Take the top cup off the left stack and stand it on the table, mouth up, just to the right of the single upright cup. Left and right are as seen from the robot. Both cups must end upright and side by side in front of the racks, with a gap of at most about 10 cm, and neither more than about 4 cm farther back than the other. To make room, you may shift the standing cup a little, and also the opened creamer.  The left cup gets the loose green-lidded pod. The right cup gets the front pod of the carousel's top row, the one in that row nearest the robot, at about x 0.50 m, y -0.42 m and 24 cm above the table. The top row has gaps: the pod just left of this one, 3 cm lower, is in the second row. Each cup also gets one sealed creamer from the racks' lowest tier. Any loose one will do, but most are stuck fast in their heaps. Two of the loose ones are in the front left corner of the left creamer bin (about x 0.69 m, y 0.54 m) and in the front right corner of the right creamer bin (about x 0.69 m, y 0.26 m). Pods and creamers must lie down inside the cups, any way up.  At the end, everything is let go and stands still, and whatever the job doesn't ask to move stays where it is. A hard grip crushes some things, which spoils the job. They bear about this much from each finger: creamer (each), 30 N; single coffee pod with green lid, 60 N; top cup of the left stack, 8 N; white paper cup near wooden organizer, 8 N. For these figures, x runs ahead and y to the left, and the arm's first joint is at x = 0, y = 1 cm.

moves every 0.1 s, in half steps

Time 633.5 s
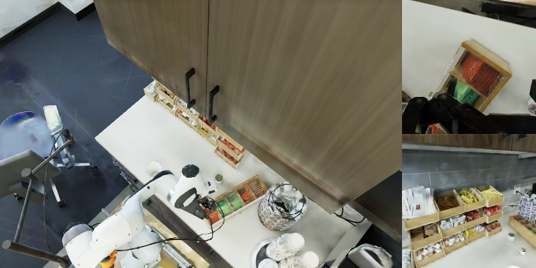C562 R503884350515597482415522548088e402794287

R505502512502502502478
R509506521502502502478
R521512551506506504480
R533516578510508507491
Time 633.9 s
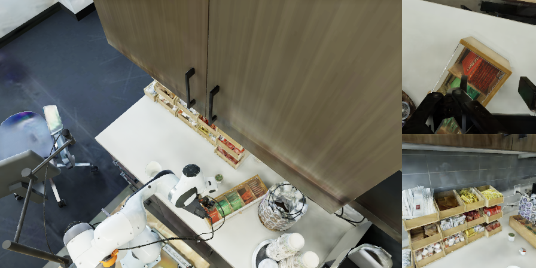C562 R504885353515598484416521549066e405793289

R549524615515514511500
R563532642517516515500
R574540660517518517500
R583544667515520517500
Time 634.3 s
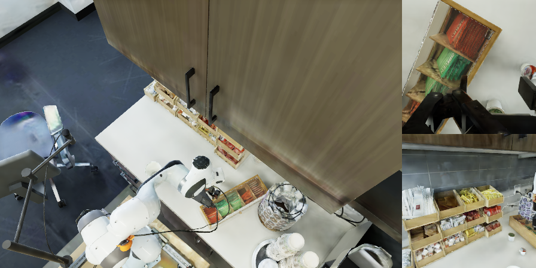C562 R510889371509599492418512556066e418787300

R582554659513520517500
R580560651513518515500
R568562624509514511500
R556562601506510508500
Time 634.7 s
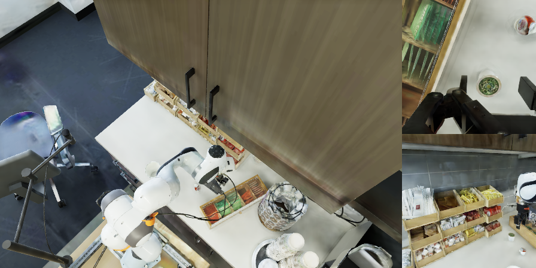C562 R519897391502600498422503562066e435785318

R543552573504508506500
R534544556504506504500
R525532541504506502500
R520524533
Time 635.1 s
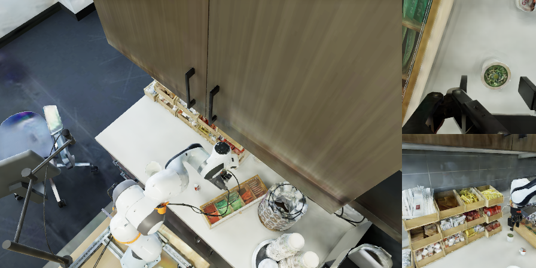C562 R523905398500600499423501563066e443787327

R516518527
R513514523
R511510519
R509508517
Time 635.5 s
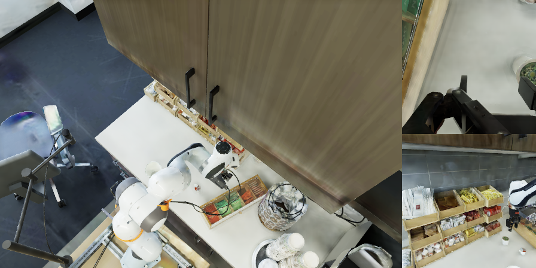C562 R524908400500600499423500563066e445787329

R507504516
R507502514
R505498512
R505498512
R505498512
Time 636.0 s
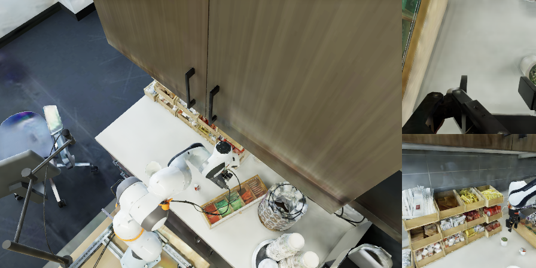C562 R524908401500600499423500564066e446788330

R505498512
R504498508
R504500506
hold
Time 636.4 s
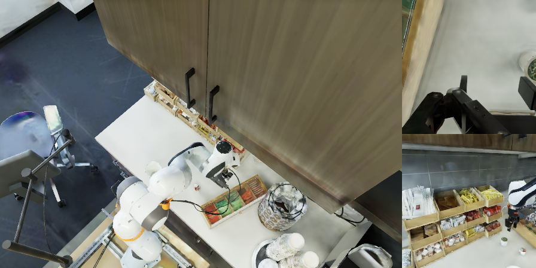C562 R525908402500600500424500564066e446788330

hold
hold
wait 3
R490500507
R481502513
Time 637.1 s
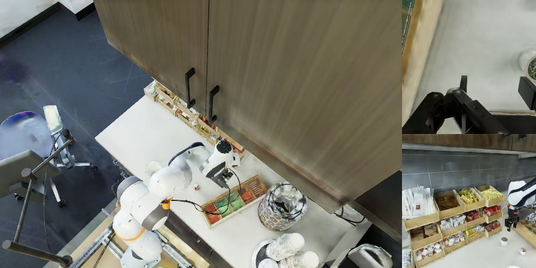C562 R524908403500600500424500565066e446788331

R458506531
R441510544
R427516551
R421520551
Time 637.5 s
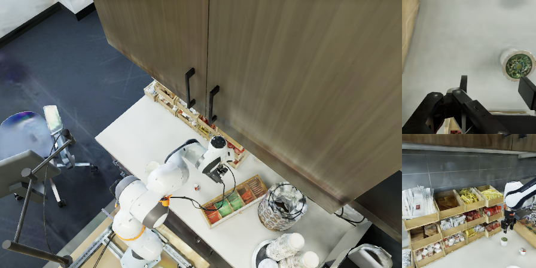C562 R517909410499600500424499565066e445788332

R436524536
R451528523
R470532508
R482538501
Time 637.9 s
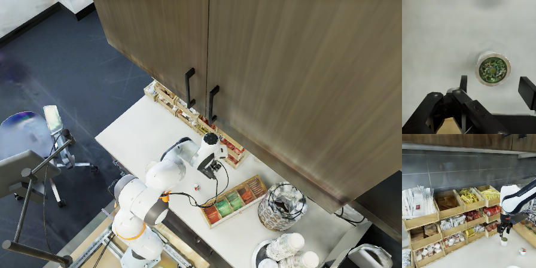C562 R510913415499600500424499565066e445788334

R488538497
R490536495
R490530495
R490526495
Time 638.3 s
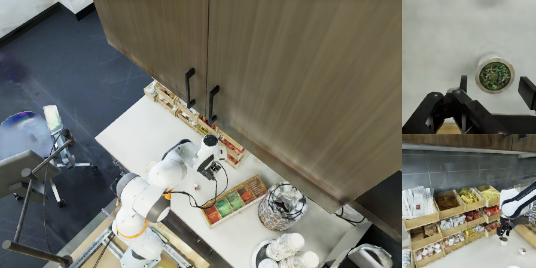C562 R510917415499600500424500565066e447789336

R490518495
R490514495
R490510495
R490506495
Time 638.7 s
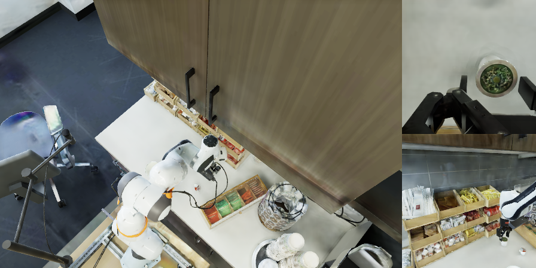C562 R510919415500600500424500565066e447790337

R490504495
R490504495
R490504495
R490502495
R494500494
